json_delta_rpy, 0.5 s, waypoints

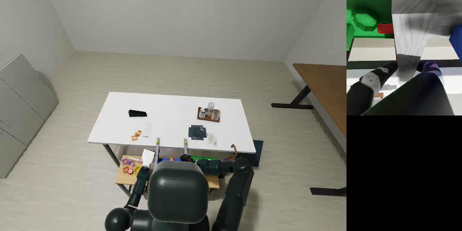R 440 -75 8, 61 8 -79, -8 100 4, 21, tips 7 77 187, 23 119 186, 7 87 132, -14 98 127, -34 112 121. L 471 184 -27, 54 -16 -83, 84 5 54, 12, tips 11 106 179, 2 129 193, 15 94 146, 37 102 140, 57 114 132. Camera -41 1 1134, 62 4 -78, 10 -99 2

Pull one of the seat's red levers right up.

{"right": {"position": {"x": 3.0, "y": -0.2, "z": 0.0}, "rotation": {"roll": 0.0, "pitch": -0.8, "yaw": -0.6}, "grip": 0.00, "index": {"index_x": -0.1, "index_y": -0.5, "index_z": -0.2}}, "left": {"position": {"x": 9.4, "y": 0.5, "z": 18.8}, "rotation": {"roll": -0.2, "pitch": -1.2, "yaw": -0.3}, "grip": 0.09, "thumb": {"thumb_x": -0.1, "thumb_y": -0.7, "thumb_z": 0.6}, "index": {"index_x": 0.0, "index_y": 0.3, "index_z": 0.1}}}
